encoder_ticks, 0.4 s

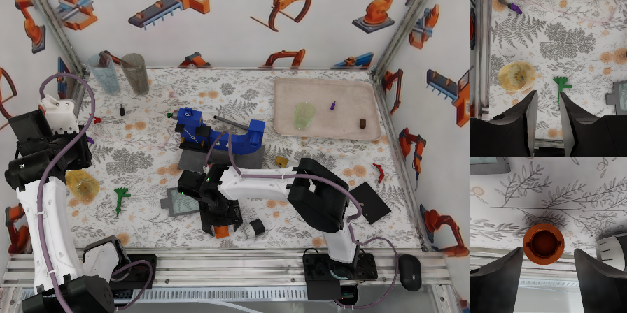R joints 68 115 80 -56 2 57, 107 21 34, 1 -3 -100, 19 -98 3, 59. L joints 23 54 61 -53 11 14, 239 375 235, 71 7 -70, 9 -100 -1, 25. Camera -172 7 954, 49 -2 -87, -1 -100 2
2818,3356,2954,1414,2066,2694,59,2304,2662,2741,1447,2174,2210,25

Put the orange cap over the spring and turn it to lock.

2808,3367,2955,1440,2048,2676,58,2304,2663,2742,1442,2176,2209,24
